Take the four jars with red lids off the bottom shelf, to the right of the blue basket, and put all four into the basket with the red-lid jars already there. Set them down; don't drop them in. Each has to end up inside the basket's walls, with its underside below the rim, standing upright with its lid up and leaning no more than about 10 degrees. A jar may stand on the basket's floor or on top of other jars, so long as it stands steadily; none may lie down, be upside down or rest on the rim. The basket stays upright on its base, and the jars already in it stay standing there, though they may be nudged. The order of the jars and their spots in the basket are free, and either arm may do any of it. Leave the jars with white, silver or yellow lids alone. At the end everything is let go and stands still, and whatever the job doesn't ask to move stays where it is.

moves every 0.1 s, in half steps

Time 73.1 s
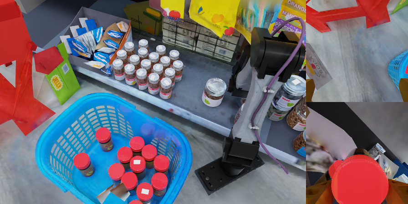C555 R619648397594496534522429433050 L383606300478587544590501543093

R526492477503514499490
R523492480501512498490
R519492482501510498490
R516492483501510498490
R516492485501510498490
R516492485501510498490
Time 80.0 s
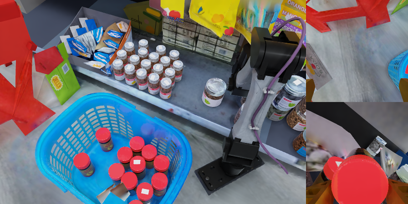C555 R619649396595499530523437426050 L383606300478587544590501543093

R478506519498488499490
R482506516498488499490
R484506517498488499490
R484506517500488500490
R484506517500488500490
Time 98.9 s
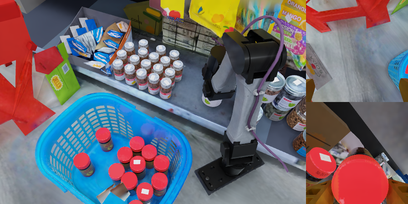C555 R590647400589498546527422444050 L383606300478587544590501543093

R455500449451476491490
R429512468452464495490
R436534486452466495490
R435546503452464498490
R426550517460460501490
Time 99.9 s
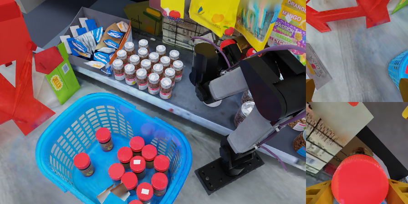C555 R565639400563508578555426462050 L383606300478587544590501543093

R420554512461462509490
R429548505463468505490
R422542502464468508490
R420540497463468509490
R428538494464470508490
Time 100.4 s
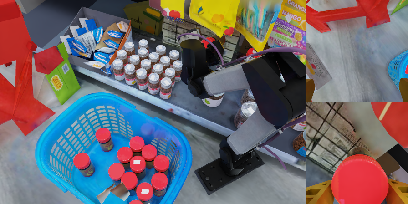C555 R551641405545517588569431478050 L383606300478587544590501543093

R427534486463470509490
R428532480463470509490
R429530477464472508490
R427526471463472509490
R428524465461474509490
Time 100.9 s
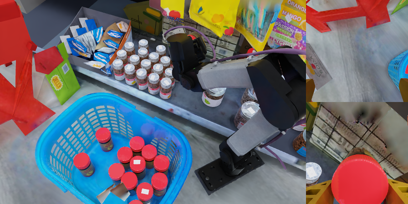C555 R532640406522529593582443498050 L383606300478587544590501543093

R432524460462474507490
R431520453462474507490
R434522448461474504490
R435520444461476504490
R435520440460476501490
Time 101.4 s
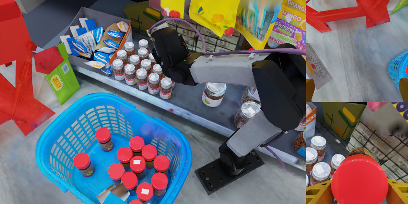C555 R513638403500539592588457519050 L383606300478587544590501543093

R438524434458476501490
R439528431457474498490
R467536441462482492490
R471538438463482490490
R469536433462480487490
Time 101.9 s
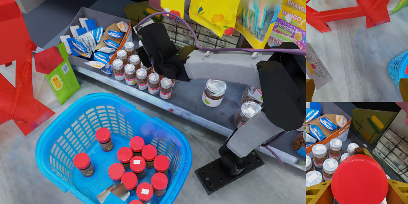C555 R500635398482545588589469534050 L383606300478587544590501543093

R453530424461476489490
R466528434466480489490
R470532431465480486490
R474538427464480483490
R463534417461476484490
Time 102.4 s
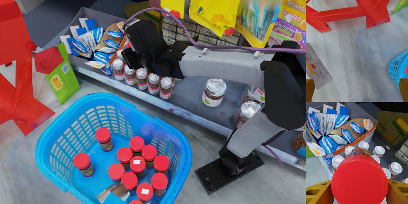C555 R485631389465551579585481550050 L383606300478587544590501543093

R473534424465478484490
R478534422466478482490
R482536419466478482490
R473534409464474482490
R482534419467478481490
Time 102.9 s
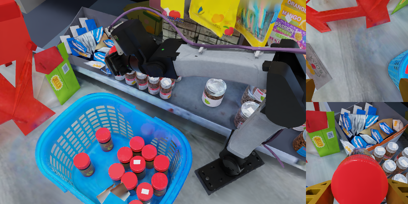C555 R473628378450555567577492564050 L383606300478587544590501543093

R485536416468478479490
R488542411466476478490
R484544400465474475490
R493544413468476474490
R499550411469476472490
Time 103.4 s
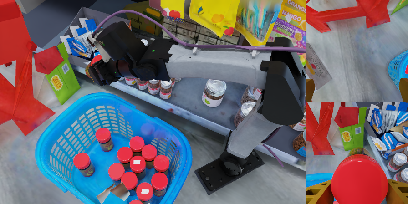C555 R463627365439559553566502575050 L383606300478587544590501543093

R504558409468476470490
R501564397467474467490
R507560408468478468490
R515570410470478464490
R522578413470480460490
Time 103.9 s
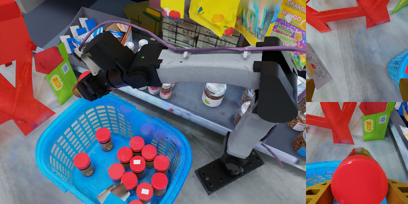C555 R455631353434565537556509582050 L383606300478587544590501543093

R523590407470478455490
R528584418472480456490
R540592422472482454490
R550598428474486451490
R554608426476486447490
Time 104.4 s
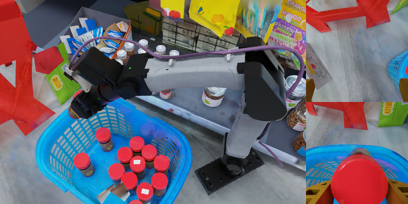C555 R452639343436572525549513586050 L383606300478587544590501543093

R558606432478486448490
R566630433476486441490
R573628445478490442490
R575624451478490442490
R576624453478492442490
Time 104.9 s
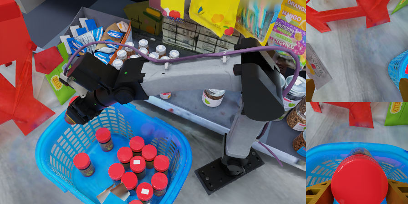C555 R449640339435573523546514588050 L383606300478587544590501543093

R578624454478492442490
R578624454478492442490
R577624456478492442490
R578624454478492442490
R578624454478492442490
R577624456478492442490
R578624454478490442490
R578624454478490442490
R578624454478490442490
R578624454478490442490
R500500500500500500490
hold
R503506497
R521522492497498488490
